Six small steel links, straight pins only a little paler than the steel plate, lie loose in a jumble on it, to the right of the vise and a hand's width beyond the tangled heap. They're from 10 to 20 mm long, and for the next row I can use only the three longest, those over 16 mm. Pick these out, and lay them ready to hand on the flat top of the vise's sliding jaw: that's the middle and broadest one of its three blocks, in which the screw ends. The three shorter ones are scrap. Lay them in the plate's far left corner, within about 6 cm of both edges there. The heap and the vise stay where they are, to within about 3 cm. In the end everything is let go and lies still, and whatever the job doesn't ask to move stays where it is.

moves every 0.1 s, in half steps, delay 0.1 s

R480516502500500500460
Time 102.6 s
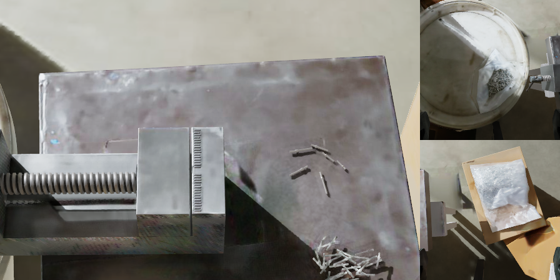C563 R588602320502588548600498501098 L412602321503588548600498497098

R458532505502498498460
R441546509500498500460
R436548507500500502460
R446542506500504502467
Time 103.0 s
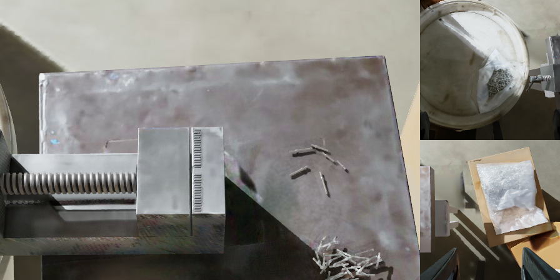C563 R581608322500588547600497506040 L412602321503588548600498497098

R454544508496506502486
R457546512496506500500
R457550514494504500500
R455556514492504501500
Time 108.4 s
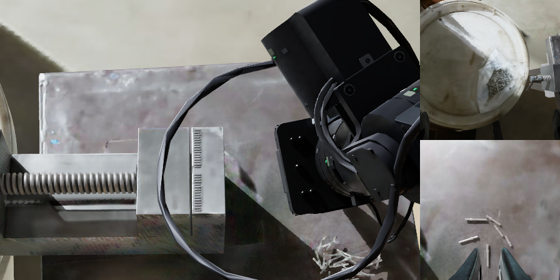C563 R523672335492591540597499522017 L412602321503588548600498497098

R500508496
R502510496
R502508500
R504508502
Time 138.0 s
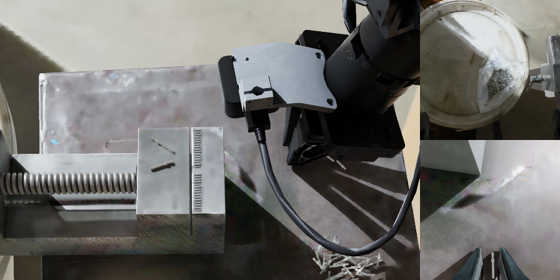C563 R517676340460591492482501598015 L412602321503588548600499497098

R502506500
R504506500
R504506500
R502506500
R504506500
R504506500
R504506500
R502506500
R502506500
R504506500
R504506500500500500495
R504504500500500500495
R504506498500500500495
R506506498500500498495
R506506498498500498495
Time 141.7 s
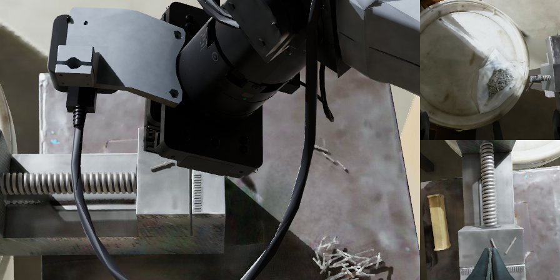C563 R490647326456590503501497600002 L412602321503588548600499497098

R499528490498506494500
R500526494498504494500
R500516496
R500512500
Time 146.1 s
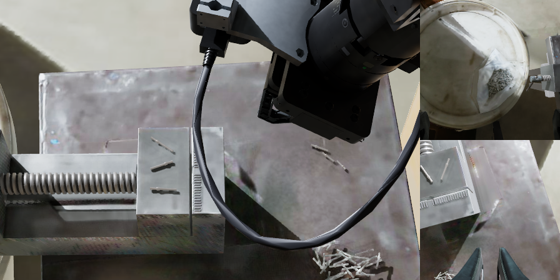C563 R512652338459590511524499597014 L412602321503588548600499497098

R536526523500510504500
R531544516496510502500
R533556513492512501500
R527546510490510499500
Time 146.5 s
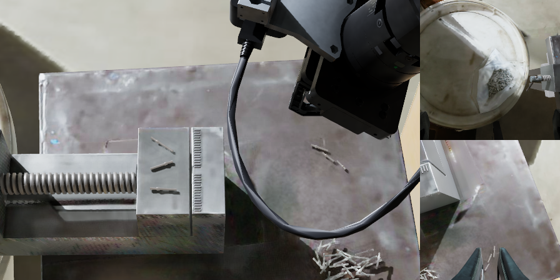C563 R517658342459590515529498596014 L412602321503588548600499497098

R525544508492510499500
R521536510498510498500
R523536510500510496500
R525536510498510494500
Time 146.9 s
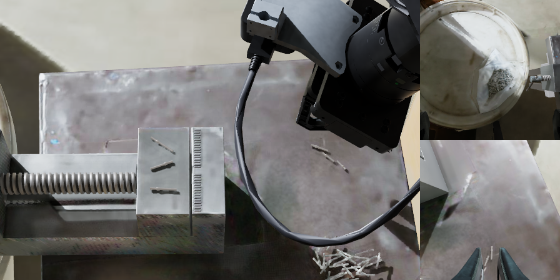C563 R519665342460591514532500595014 L412602321503588548600499497098

R523526510498508496500
R517520507498506498500
R512516503
R508516501
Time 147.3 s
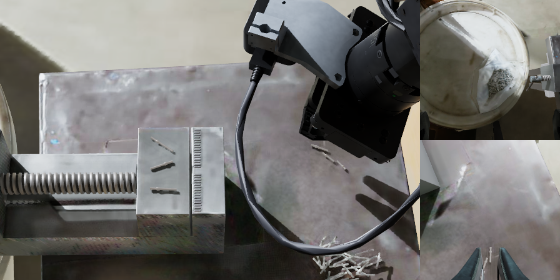C563 R520668342461591514534500594014 L412602321503588548600499497098

R506518500498502500500
R502518498
R502516498
R506512500
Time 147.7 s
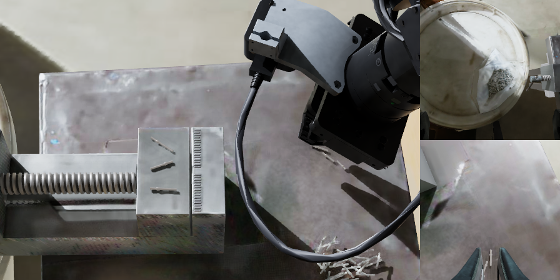C563 R520670342461591514534500594014 L412602321503588548600499497098

R504508502
R504506502
R504504502
R504504502
R504504502
R504504502
R504504502
R504504502
R504504502
R504502502
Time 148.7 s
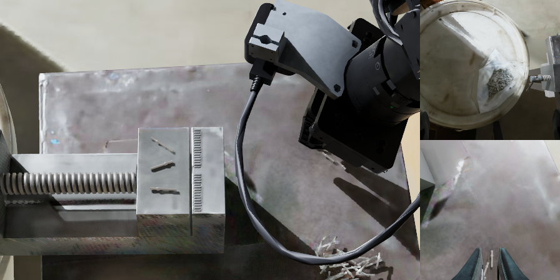C563 R520671342461591514535500594014 L412602321503588548600499497098

R504502502
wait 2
R504508500
R504514500500500498500
R504516498
R506516500502496496500
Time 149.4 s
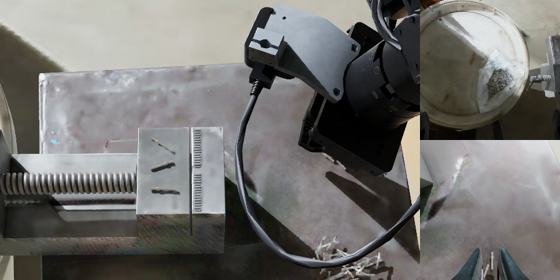C563 R520673342461591514535501594014 L412602321503588548600499497098

R506516502504494496500
R506512502506494496500
R504512502504494496500
R504510502504494496500
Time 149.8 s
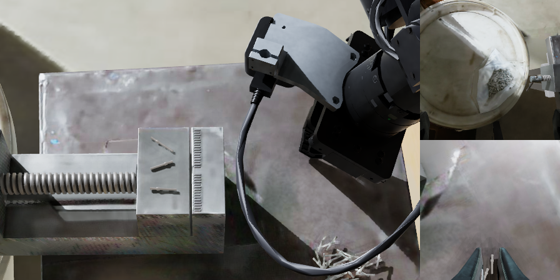C563 R521675342462591514535500594014 L412602321503588548600499497098

R502508502502498498500
R500506500500502500500
R502506498
R504506498
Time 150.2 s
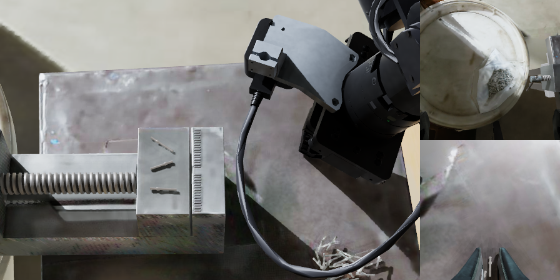C563 R520676342462591515535499594014 L412602321503588548600499497098

R504506498
R504506498
R504506498
R504506498
R504506496
R504506496
R504506496
R504506496
R502506496
R502506496
R504506498
R504506498498500500495
R504506496498500500495
R502506496498500498495
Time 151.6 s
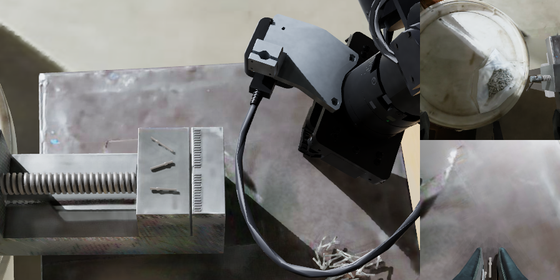C563 R520676342462591515535499594012 L412602321503588548600499497098

R502506496498500498495
R504504498500500498495
R506504500500500498495
R501480510506500500500
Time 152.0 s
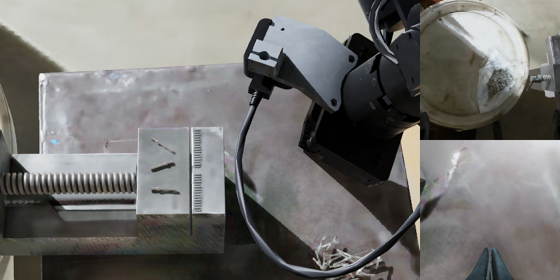C563 R520676342461591514535500594001 L412602321503588548600499497098

R495456518510500501500
R492432527516500505500
R489408537523500506500
R477380540523502508507
R465358539521502510500
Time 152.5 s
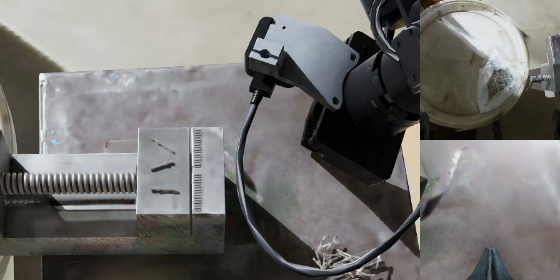C563 R520674342461591515535500594001 L412602321503588548600499497098

R441388541517504509500
R419428539511504507500
R418462531504502504500
R420482527500504502500
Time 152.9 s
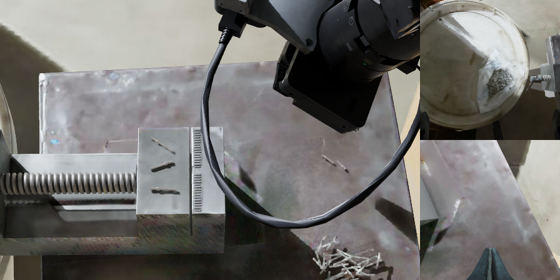C563 R512662347459589520536496593001 L412602321503588548600499497098

R420480529500506502500
R414466531504506506500
R408460528507506507500
R408462524507506507500
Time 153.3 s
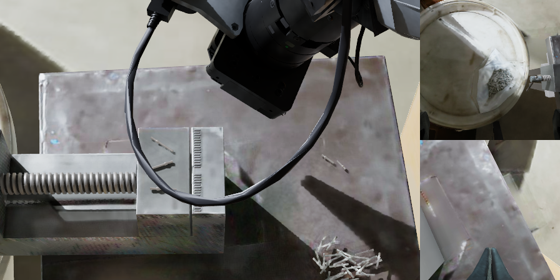C563 R498662351459589518537498593001 L412602321503588548600499497098

R411464519504506506500
R409466513504506506500
R406464510505506508500
R408464505507506507500
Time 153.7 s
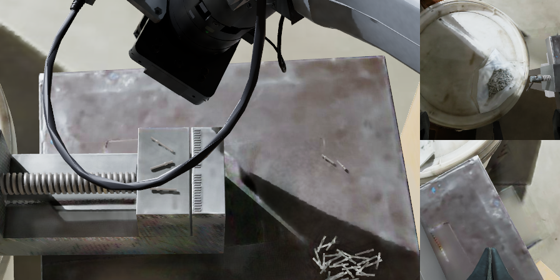C563 R486661353458589519539499592001 L412602321503588548600499497098

R410478503505506508500
R410492503505506508500
R424500504504506506500
R450516502502504504500
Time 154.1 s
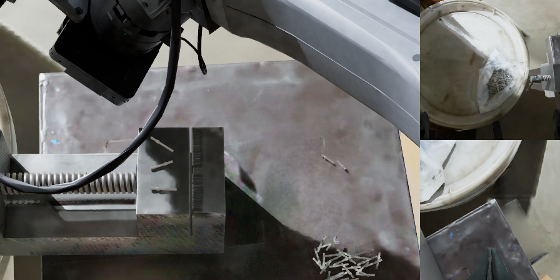C563 R472662353456588520540499591001 L412602321503588548600499497098

R470522502
R480520506504504502500
R488524499
R492530495
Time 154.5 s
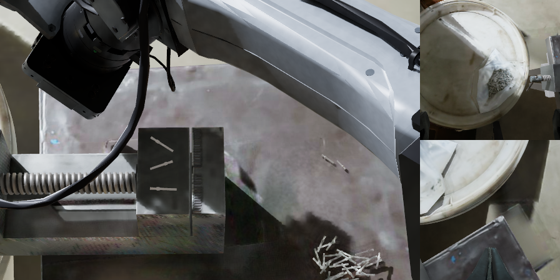C563 R468667353456587521542499591001 L412602321503588548600499497098

R491524493
R491518491
R491512493
R491512493500498500500
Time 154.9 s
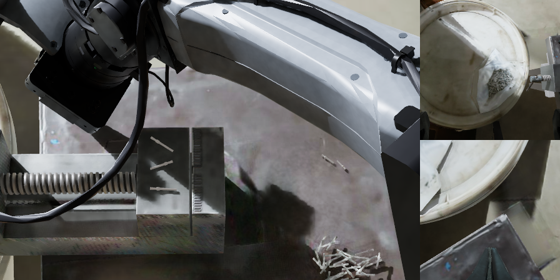C563 R468672353457588521543499590001 L412602321503588548600499497098

R491510493
R489510493
R489510493
R489506493
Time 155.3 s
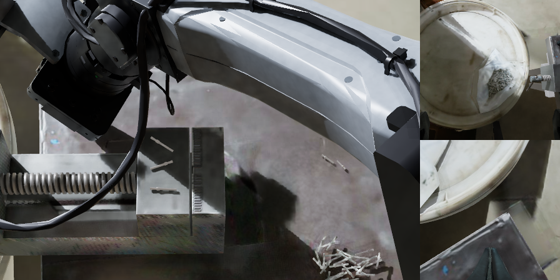C563 R468675352457588521543500590001 L412602321503588548600499497098

R489502493
R489498493
R489496493
R489496493
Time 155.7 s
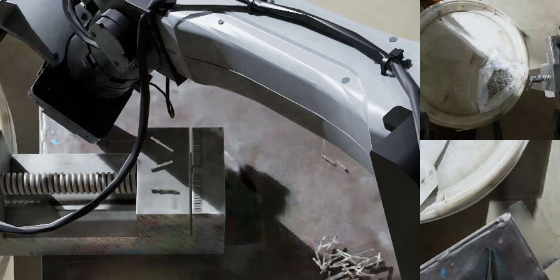C563 R468675352457588521543500590001 L412602321503588548600499497098

R489498493
R489496493
R489496493
R489496493
R489496493
R489496493
R489496493
R492496495
R496496498
R500496504
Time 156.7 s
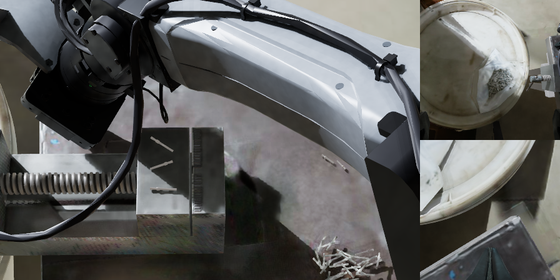C563 R467675351457588521542500591001 L412602321503588548600499497098

R502498504
R500496504
R502496504
R502498504
R502498504
R502498504
R502498504
R500498504
R500498504500500500515
R500496504500500502515
R500496504500500502509
R500494504
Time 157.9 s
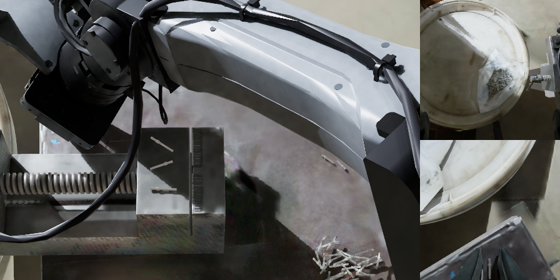C563 R467676351457588520542500591015 L412602321503588548600499497098

R501468514504502504500
R500440522507502507500
R500414530511504511500
R499386538515504517500
R511366535515508515500
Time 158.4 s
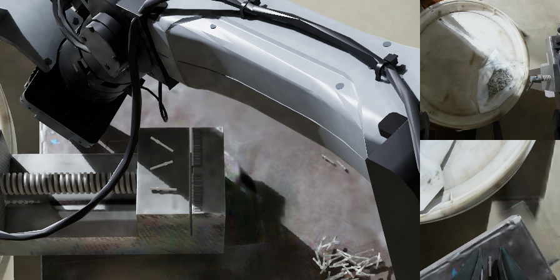C563 R467675351457588520542500591015 L412602321503588548600499497098

R527346532513512511500
R523356534515510513500
R541382539517510513500
R567420533515508507500
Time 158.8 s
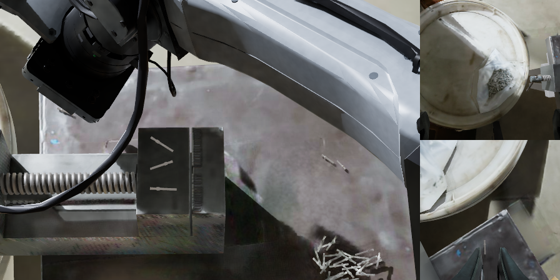C563 R469665352457587522544499590015 L412602321503588548600499497098

R590448525508508499500
R600456520506508500500
R598452516506506504500
R581444511506504505500
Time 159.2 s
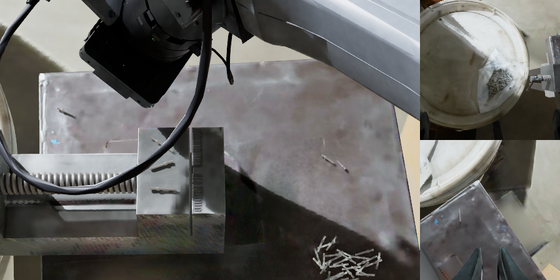C563 R482664353460589523550500587015 L412602321503588548600499497098

R579442506507504507500
R578444498509504507500
R580450492506506505500
R581452489508508501500
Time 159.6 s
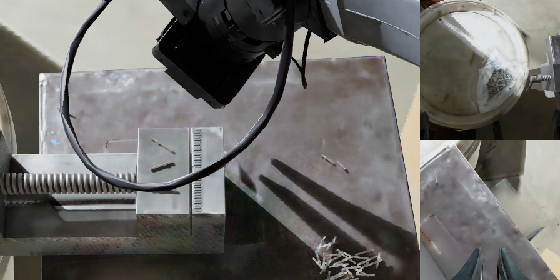C563 R497663352462589524554501584015 L412602321503588548600499497098

R583454485510508499500
R587458483512510497500
R589462481512510497500
R591468479510510499500
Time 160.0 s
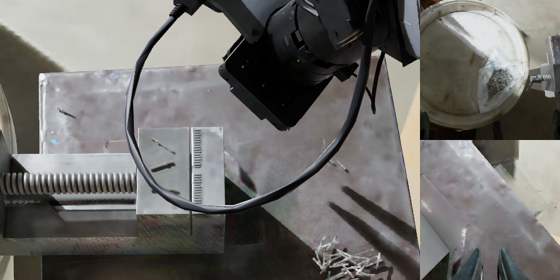C563 R510662347466590525559500581015 L412602321503588548600499497098

R581472479510508499500
R567490487510506499500
R552502492510504499500
R542506495508502499500
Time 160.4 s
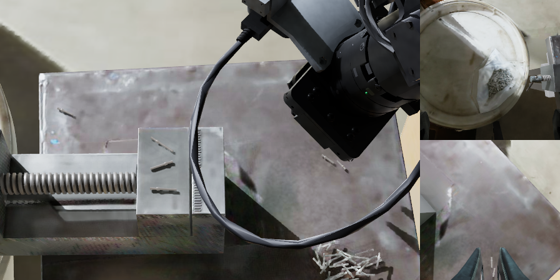C563 R519663343467591527563499578015 L412602321503588548600499497098

R528506498506502500500
R514498503506500502500
R508496503504500502500
R506498504
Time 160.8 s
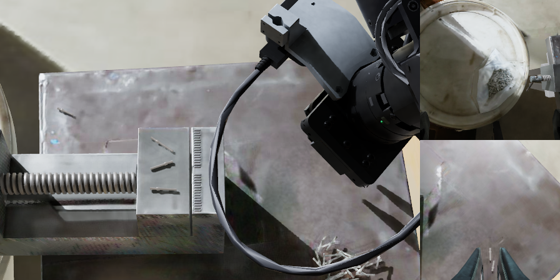C563 R522669340469591527563499577015 L412602321503588548600499497098

R506502504
R504506502500500500500
R504508500
R504512500
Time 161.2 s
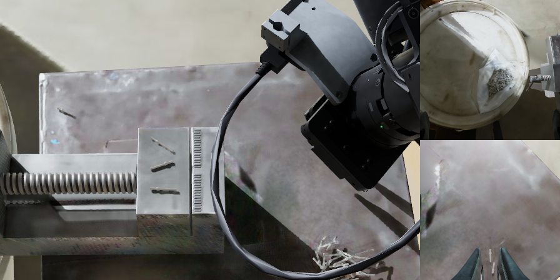C563 R522670340468591527563499577015 L412602321503588548600499497098

R504512500498502500500
R506506502
R506502502
R504496504
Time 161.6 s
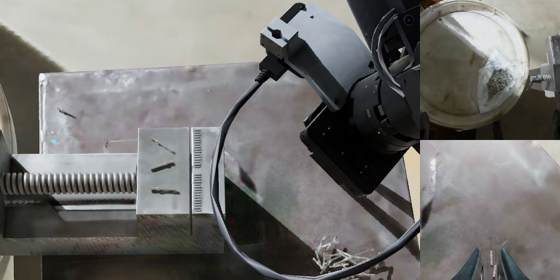C563 R522672340469591526564500577015 L412602321503588548600499497098

R504496504
R504496504
R504496504
R504496504
R504496504
R504496504
R502496502
R500496502
R500496500
R500496500
R500496500
R500496500
R500496500
R500496500
R500496502
R500496502
R502504500
R504510500502500500500
R504512500
R506512500502502498500
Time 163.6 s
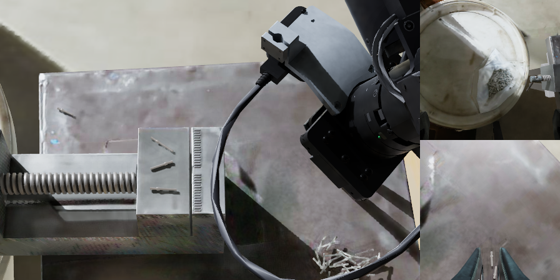C563 R522673340469591526564500577015 L412602321503588548600499497098

R506514500
R508518499
R506516502
R504516500
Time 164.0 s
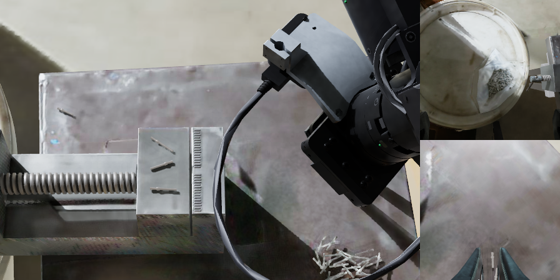C563 R522675340468591527564499577015 L412602321503588548600499497098

R504518498
R504516498
R506512500
R506510502
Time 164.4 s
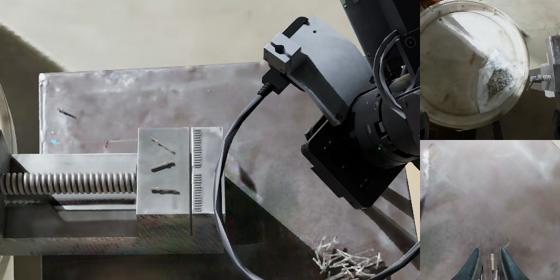C563 R523675339468591527564499577015 L412602321503588548600499497098

R504510502
R504510500
R504510500
R504510502
R504508502
R504508502
R504508502
R504508502
R504508502
R504506502
R502506502
R502506500
R502506500
R502506500
R502506500
R502506500
R502506500
R504506500
R504506500
R502506500498498498495
R502504500498498498495
R502504500498498498495
R502504500500498498495
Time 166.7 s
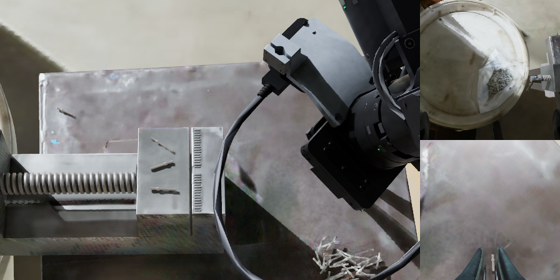C563 R523676339468591527564500577010 L412602321503588548600499497098

R502504500500498498495
R504504500500500496495
R504506502
R504504502
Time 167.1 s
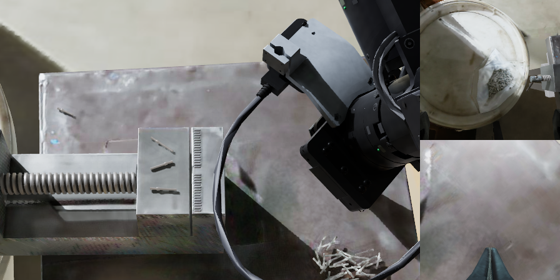C563 R522676339467591527564500577001 L412602321503588548600499497098

R506504502
R506504504
R506504504500500496507
R506504502
R504504502
R504504502
R499478512506498498500
R494454523512496501500
R488428531518496505500
R481402540525494508500
R471380538523496510500
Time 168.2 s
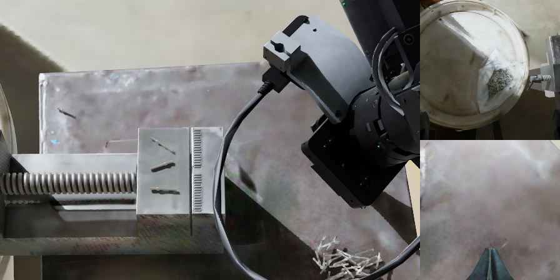C563 R523675340469591528565499576001 L412602321503588548600499497098

R465364537519500511500
R445396543513500507500
R425436546506500505500
R423470538502498504500
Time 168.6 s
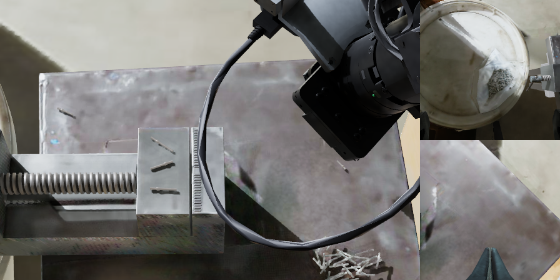C563 R519663346469589532565496576001 L412602321503588548600499497098

R424494532
R423486536498500502500
R421470542502500506500
R415466537505498508500
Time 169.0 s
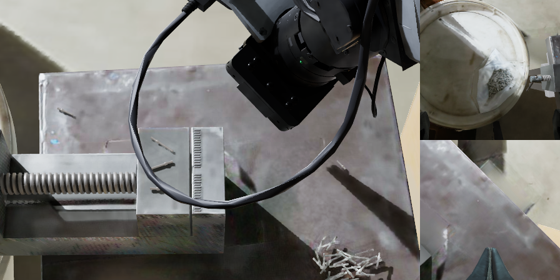C563 R508665351470591528565497576001 L412602321503588548600499497098

R410468529504498506500
R414472523504498506500
R409474513504500506500
R406472506502500506500
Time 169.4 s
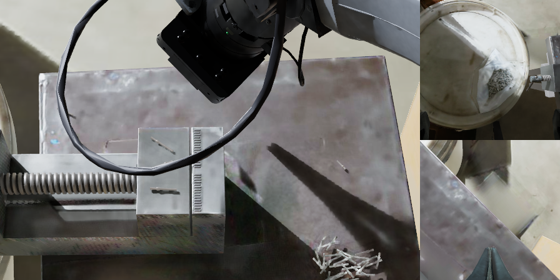C563 R495665356469591528564498577001 L412602321503588548600499497098

R410472503502500506500
R407474497502500506500
R407478493502500506500
R419480492504502506500
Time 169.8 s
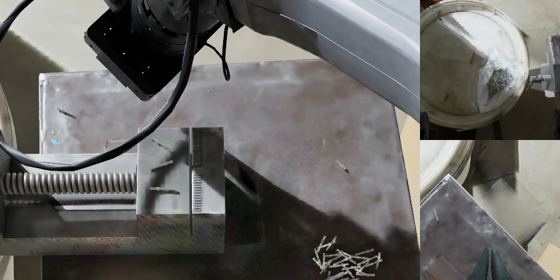C563 R482665356470591527564498577001 L412602321503588548600499497098

R425492496505502508500
R434500501507502509500
R450500506507500509500
R470504500502500506500
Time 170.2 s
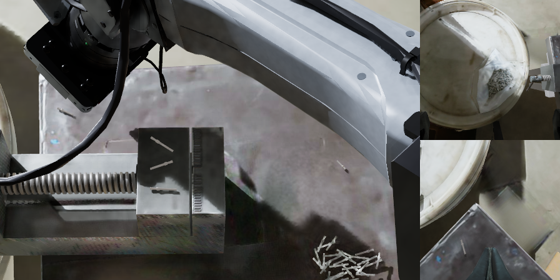C563 R471669356469591528564498577001 L412602321503588548600499497098

R482502495500500504500
R484498495
R486500495500498502500
R491508489
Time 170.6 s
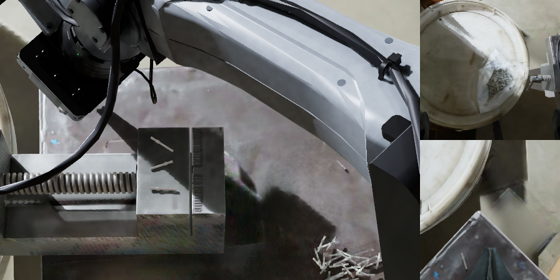C563 R471671356468590529565499576001 L412602321503588548600499497098

R493512487
R493508487
R493506487498496500500
R493504485
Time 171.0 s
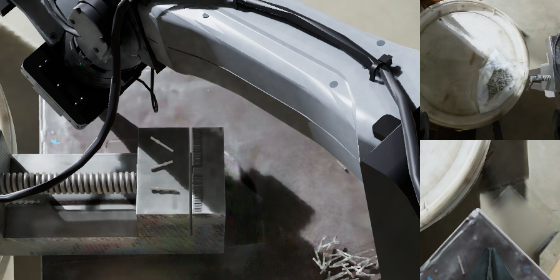C563 R471675356469591528565499576001 L412602321503588548600499497098

R491498487
R491498487
R491496487
R491496487
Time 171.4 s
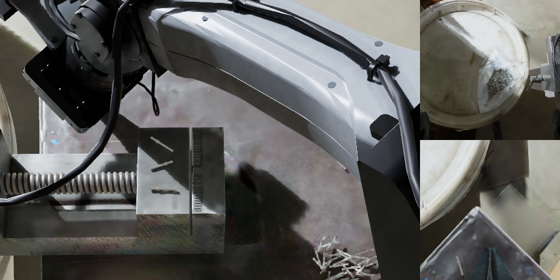C563 R471676355469591528565499576001 L412602321503588548600499497098

R491496487
R491496487
R491496487
R491496487
R491496487
R491496487
R491494487
R493496489
R493496489
R493496489
R493496489
R493496489
R493496489
R493496489
R493496489
R493496489
R493496489
R493496489498496500515
R493496489498496500515
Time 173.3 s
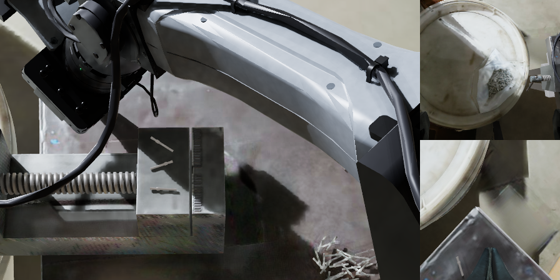C563 R471676355470591528565498576006 L412602321503588548600499497098

R493494489498496500509
R495494490
R490468495500496506500
R482442495503496510500
R476416498505494514500
R470388498510494519500
